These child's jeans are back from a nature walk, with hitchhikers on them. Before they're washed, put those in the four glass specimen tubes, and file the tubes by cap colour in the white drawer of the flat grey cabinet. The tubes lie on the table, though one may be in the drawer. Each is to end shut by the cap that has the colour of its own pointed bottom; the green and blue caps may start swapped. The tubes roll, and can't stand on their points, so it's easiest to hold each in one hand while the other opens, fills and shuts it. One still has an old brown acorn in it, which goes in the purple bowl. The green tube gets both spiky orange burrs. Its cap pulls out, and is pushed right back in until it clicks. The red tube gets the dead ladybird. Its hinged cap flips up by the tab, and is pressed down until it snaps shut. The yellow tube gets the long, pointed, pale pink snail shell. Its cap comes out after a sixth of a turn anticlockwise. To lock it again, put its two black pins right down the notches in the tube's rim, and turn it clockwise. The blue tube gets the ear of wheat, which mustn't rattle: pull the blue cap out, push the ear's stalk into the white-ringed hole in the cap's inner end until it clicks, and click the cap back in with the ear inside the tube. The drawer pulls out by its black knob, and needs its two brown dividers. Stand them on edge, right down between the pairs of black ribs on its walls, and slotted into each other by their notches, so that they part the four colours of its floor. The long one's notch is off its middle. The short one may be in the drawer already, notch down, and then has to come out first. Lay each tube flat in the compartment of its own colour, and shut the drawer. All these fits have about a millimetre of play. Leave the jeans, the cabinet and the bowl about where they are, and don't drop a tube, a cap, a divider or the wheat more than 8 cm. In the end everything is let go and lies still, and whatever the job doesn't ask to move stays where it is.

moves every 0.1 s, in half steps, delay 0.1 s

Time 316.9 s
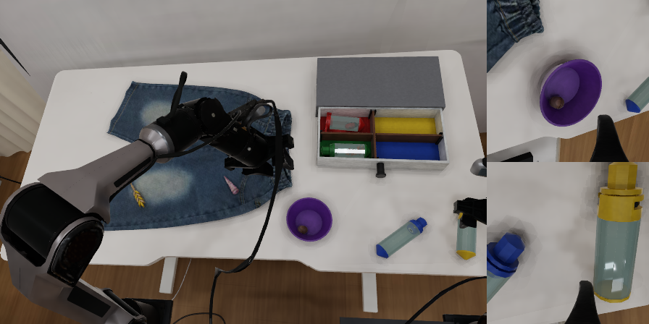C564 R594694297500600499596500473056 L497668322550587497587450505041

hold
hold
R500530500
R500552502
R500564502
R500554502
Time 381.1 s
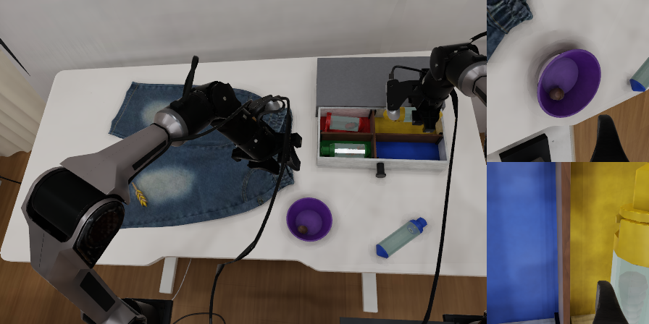C564 R577698366503599512510487599035 L500668322548586485587451492041

R496502498
hold
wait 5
R500506500
R498514500
R498520500
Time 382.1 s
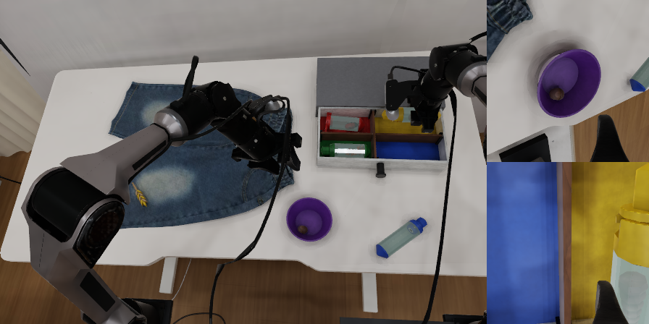C564 R576699365502599512510488599035 L500668322548586485587451492041

R498524500
R500526502
R500528502
R500528500
R500526500
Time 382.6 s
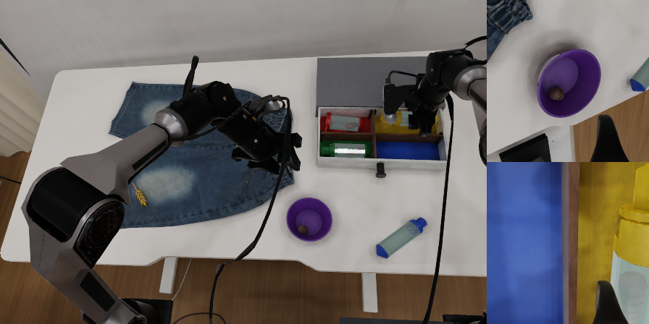C564 R576704365502599511510489599035 L500668322548586485587451492041

R500524500
R500522500
R500522500
R500522500
R500516500
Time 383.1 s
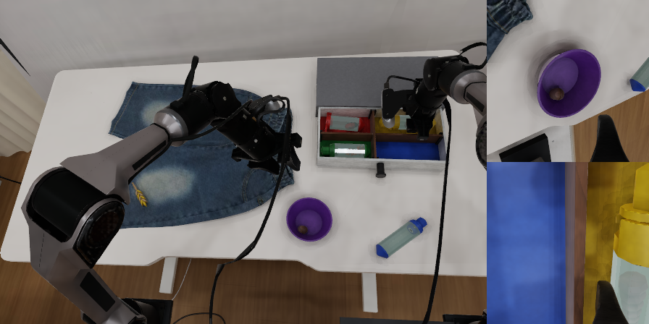C564 R576708365502599511510489599035 L500668322548586485587451492041

R500510500
R500506500
R500504500
R502504500
hold
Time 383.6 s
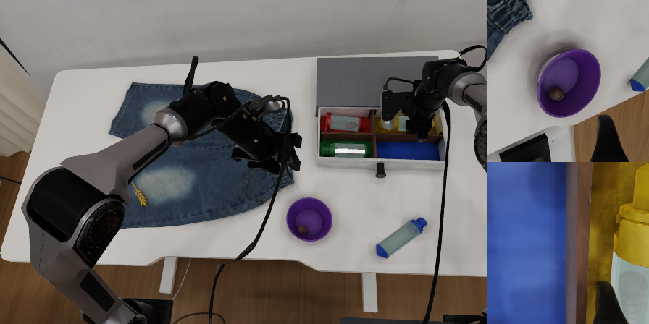C564 R576708365502599511510488599035 L500668322548586485587451492041

hold
hold
R502500500498500500514
R500500500498500500507
R500500500498500500505
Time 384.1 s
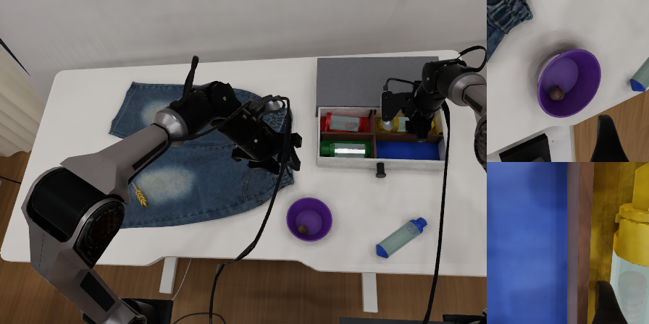C564 R576709365502599512510488599043 L500668322548586485587451492041

hold
hold
hold
hold
hold
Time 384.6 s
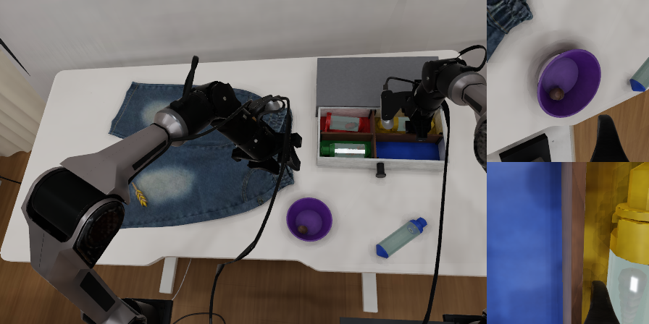C564 R576709366502599512510488599041 L500668322548586485587451492041

hold
R500476498
R500454498
R500422498
R498396502
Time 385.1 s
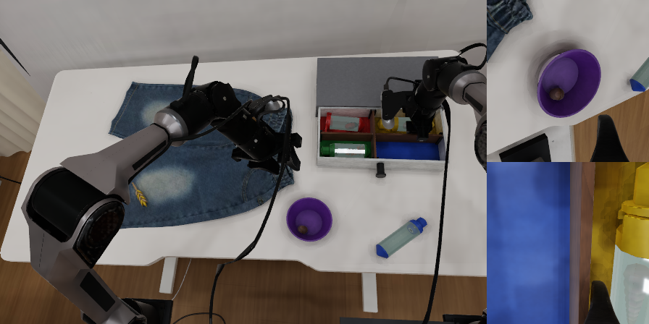C564 R576703365502600510510490599041 L500668322548586485587451492041

R498418504
R498452502
R500482500
R500492500
R500490502
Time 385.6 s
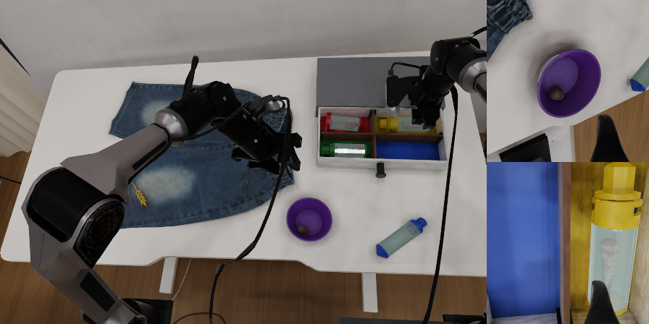C564 R576695365502599510510490599041 L500668322548586485587451492041

R500490502
R500492502
R498492502
R498494502
hold
hold
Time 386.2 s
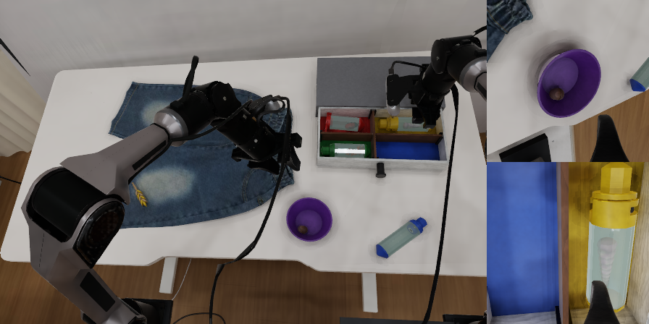C564 R576694366502599511510489599041 L500668322548586485587451492041

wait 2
L524516491506512508500
L547532482513524515500
L545534484511522515500
L549544481513524517505
L553548483517526517505
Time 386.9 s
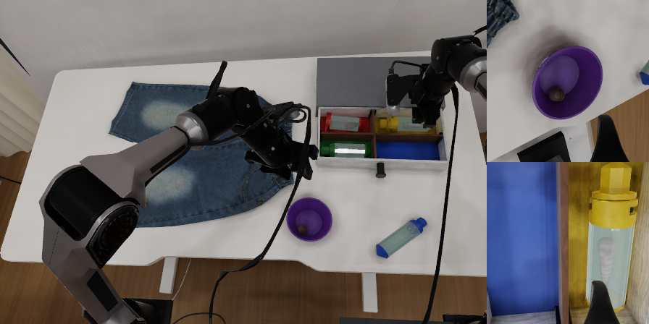C564 R576694366502599511510489599041 L507672318539590484588458478043

L547540488517522513500
L553540481519524513500
L559542481521524513500
L555538483519522511500
L557538477520524509506
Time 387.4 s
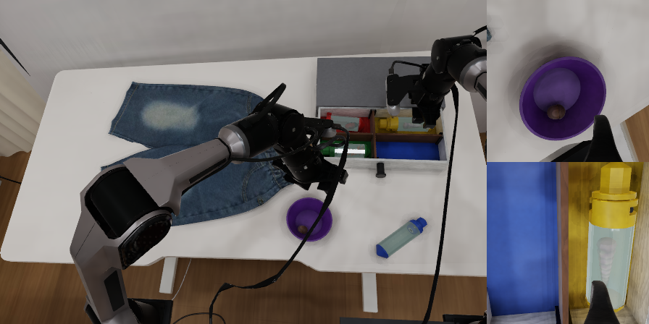C564 R576694366502599511510489599041 L519680313527596489585471455047

L561538475522524509506
L557536477520522507500
L561536471520524507500
L564534467522526507500
L562532467522524505500
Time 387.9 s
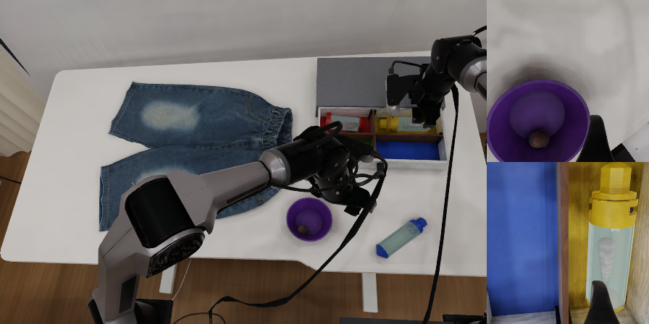C564 R576694366502599511510489599041 L530685306521598497577482439051

L562532463522524503505
L562530461522524501505
L562528461522524501500
L545522474516516499500
L537518476512514499500
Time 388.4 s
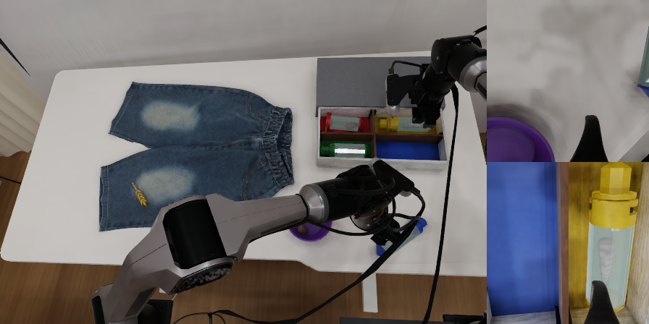C564 R576694366502599511510489599041 L542690297518598507565493424055

L533516480512512497500
L533516480512512497500
L529514480510510497500
L525512485508508498500
L521512489506506498500
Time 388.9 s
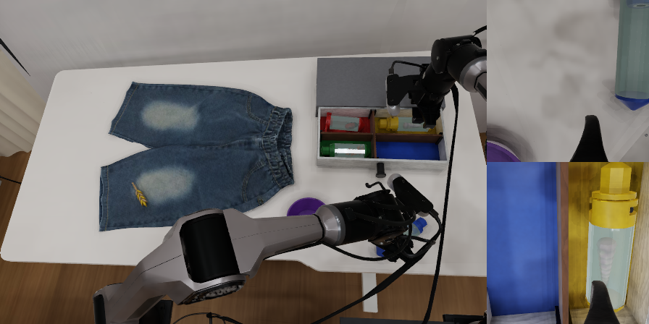C564 R576694366502599511510489599041 L546692292519597511559498419055

L520510491506506498500
L520510491506506498500
L519510489506506498500
L519510489506506498500
L514510493504504498500
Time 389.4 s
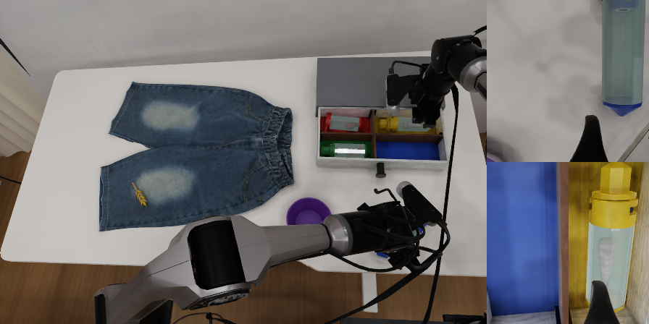C564 R576694366502599511510489599041 L549693290520597513556500417055

L510508497
L508508502
L508506504
L508506502
L504506502
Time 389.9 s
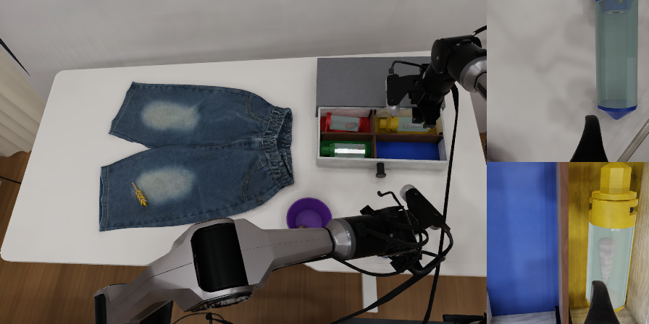C564 R576694366502599511510489599041 L550694290520597514555500417055

L502504502
hold
hold
hold
L506528504
L512552507
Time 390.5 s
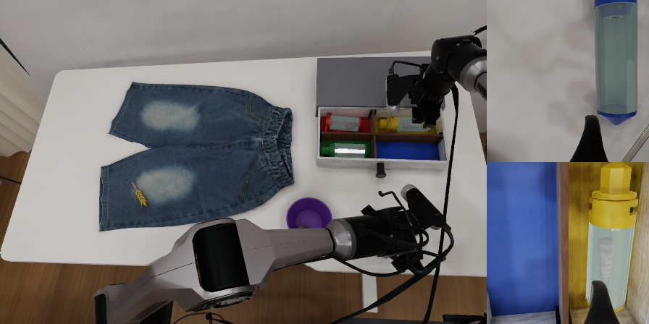C564 R576694366502599511510489599041 L550695290521597514555500417055

L515562509
L513550511
L511536513
L511526513
L511522513
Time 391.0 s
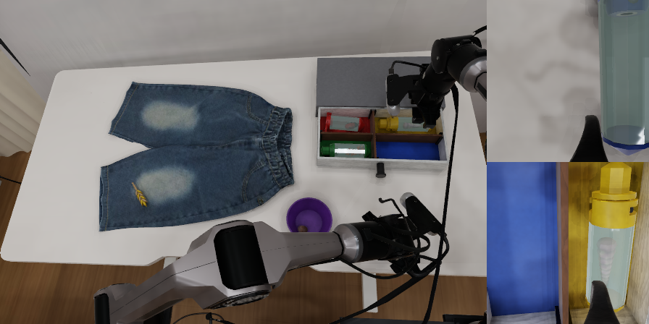C564 R576694366502599511510489599041 L552706290520597514554501416055

L509520512
L507516512
L507514512
L507512512
L507512512
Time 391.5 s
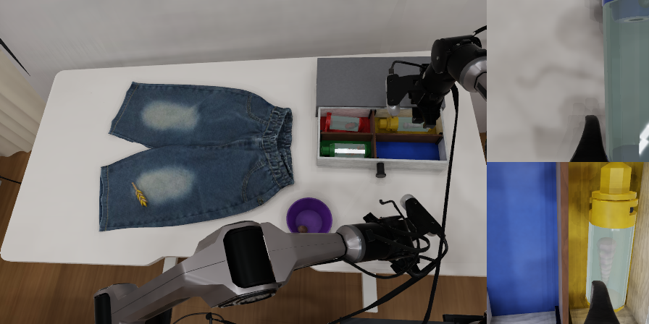C564 R576694366502599511510489599041 L554711291520597514554501416055

L505510512
L503504510
L501500510
L501498510
L500496508
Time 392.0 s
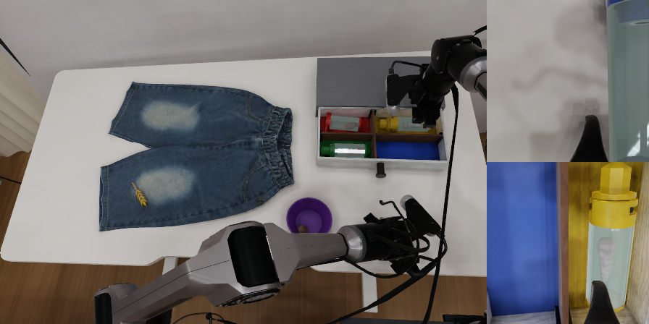C564 R576694366502599511510489599041 L554712291520597514555500416055

L500496508
L500498508
L500496508
L500498506
L502498502
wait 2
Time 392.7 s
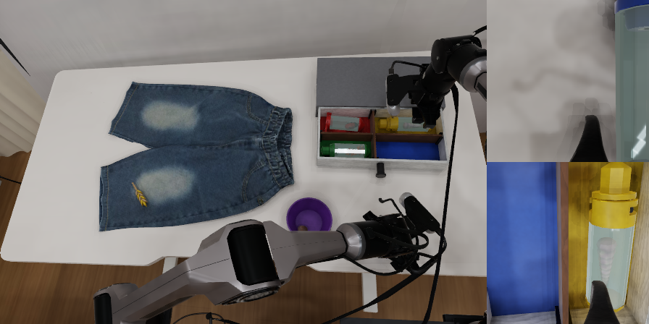C564 R576694366502599511510489599041 L554712293521597514555500417055

hold
L498502498500500500460
L498502498500500500460
L498502498500500500460
L498502498500500500466
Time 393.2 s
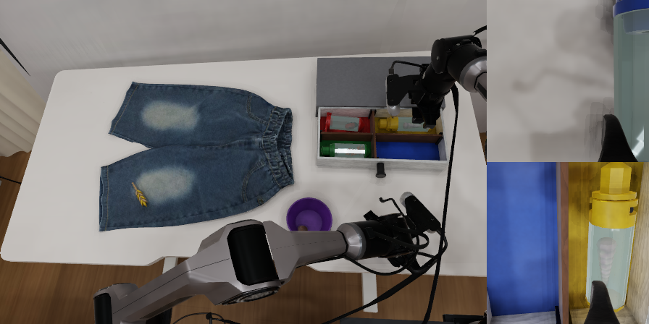C564 R576694366502599511510489599041 L554712293521597514555500417035

L498500498500500500466
L498500498500500500466
hold
hold
hold
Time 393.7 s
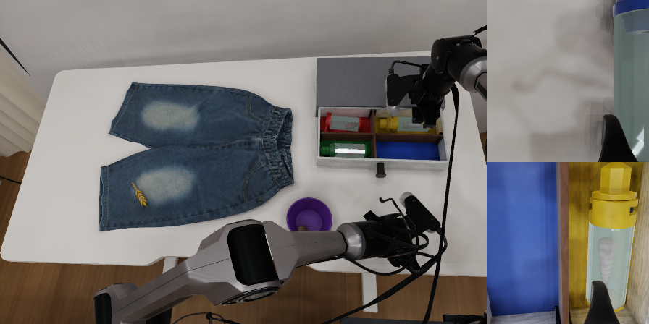C564 R576694366502599511510489599041 L554712293521597514555500417035

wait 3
L496472500
L492442502
L490416507498502502490
L496422506
R481494481497500510500 L475442521494508504490
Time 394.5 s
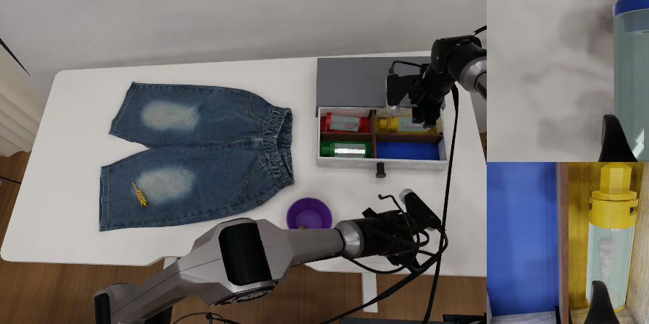C564 R576694366502599511510489599041 L552704293519597514555501416035

R460490464493502518500 L454460536488512507490
R443484451491504526500 L436468545485516511490
R452486460493504522500 L444474541486512509490
R448484457491504522500 L442474535482516505490
R443482449491504524500 L439474527480522503490
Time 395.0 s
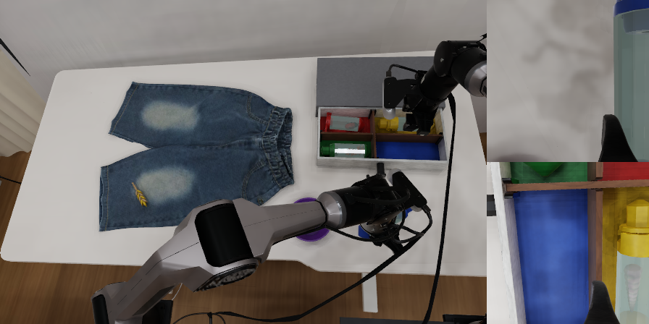C564 R566691357487599507514495599041 L541699301514599503546496411035

R435478441489506529500 L429472528476526501490
R433472439488506533500 L429470526476526497490
R431470440488506533500 L431468522474526493490
R431468440488506533500 L435468517476526491490
R433466439490508533500 L441466513475526485490
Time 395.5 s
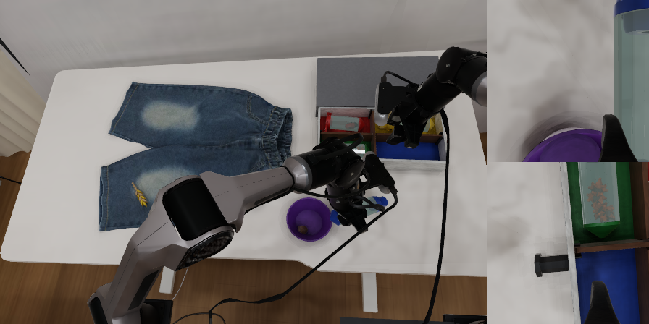C564 R553685345466594501520506598041 L526694307515598486530481407035

R433462439490508533500 L442466509477526481490
R435462441490508533500 L448466507477524479490
R435460443490508535500 L452464506481522475490
R437458443490508535500 L456464504482522471490
R441458447492508532500 L460464504484522471490
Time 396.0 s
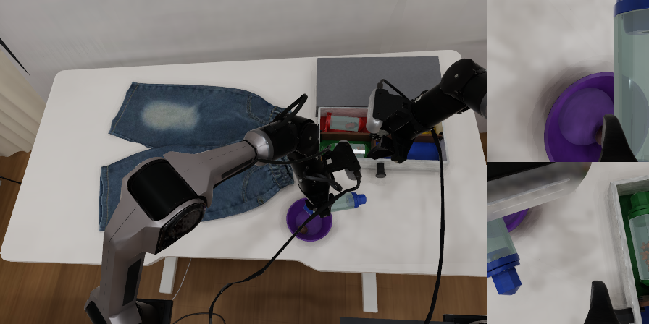C564 R542678335448586499524515596041 L515690310524593472515468406035

R441454445492508534500 L464462504486520467490
R441450445492510534500 L464460504488518465490
R447454451492510532500 L470462502490516464490
R447450451492512534500 L472460505494514462490
R449446451492512536500 L472460507496514458490
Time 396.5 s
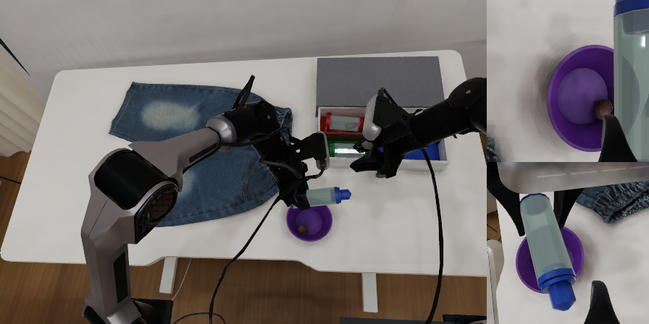C564 R531668324429571502528526592041 L506685312540584463496461408035

R456452456494510532500 L478462505496512462490
R452464466495508528500 L480464507500510464490
R453476472495508522500 L484464507502508466490
R453484478497508520500 L486466507502506468490
R461488484497508516500 L490468507503504472490
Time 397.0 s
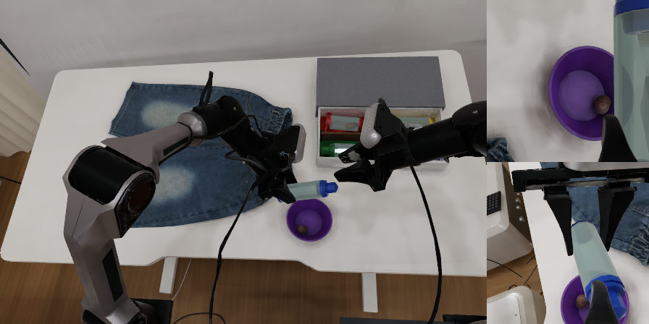C564 R522662318419558504529534589041 L501682314553576462485465408035

R474494491499506510500 L496472502501504478490
R486496497500504506500 L496474504503502478490
R494498500 L494474504503502478490
L492476506503500478490
L494476508505500478490
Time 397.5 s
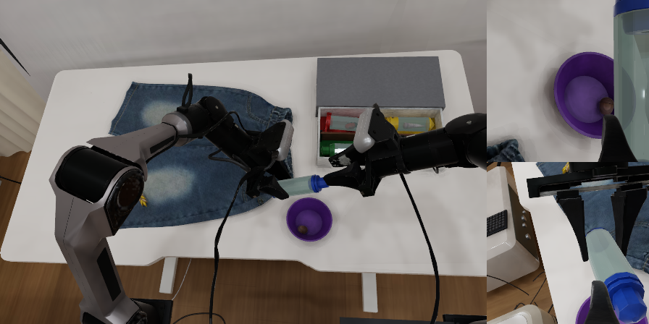C564 R519661317417555506530536588041 L498680316561571465480471406035

L494474508505500478490
L494474508505500478490
L498476506503500482490
L502480504499500486490
L506480500497500490490
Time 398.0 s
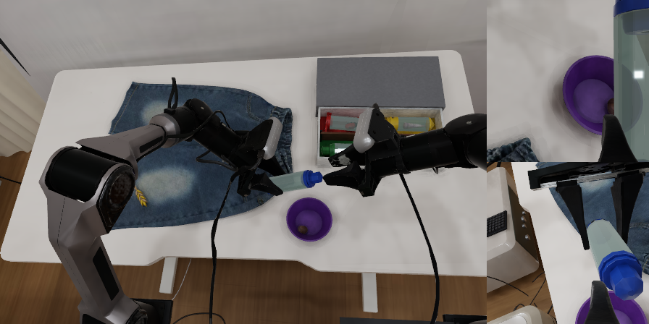C564 R519661317416554506530536588041 L496679318566567468479476405035

L506480498497502490490
L506482498497502490490
L506482498498502492490
L506484498498500494490
L504490500
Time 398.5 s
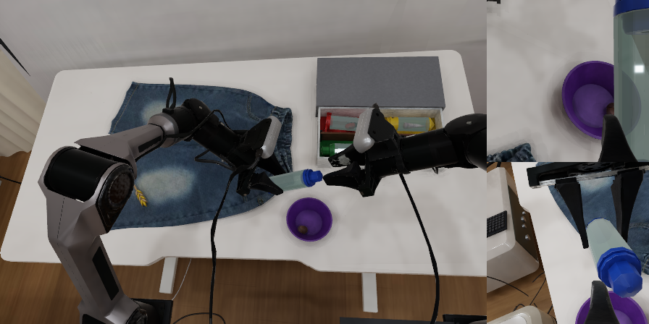C564 R519661317416554506530536589041 L497678317568565467478475406035

L502492502
hold
hold
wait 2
R490508501
R480516501
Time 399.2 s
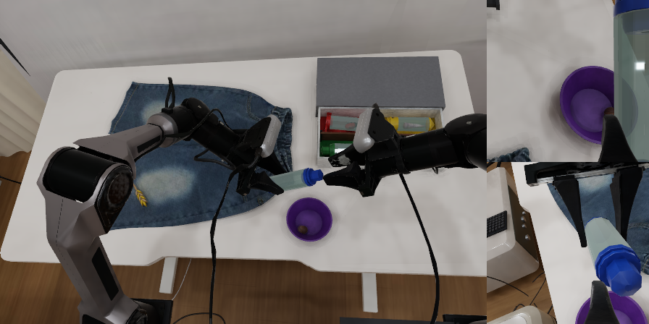C564 R518661317416554507530535589041 L497677317569564467478475406035

R476520499
R480522501
R484522501
R486520501
R486518501498500502500
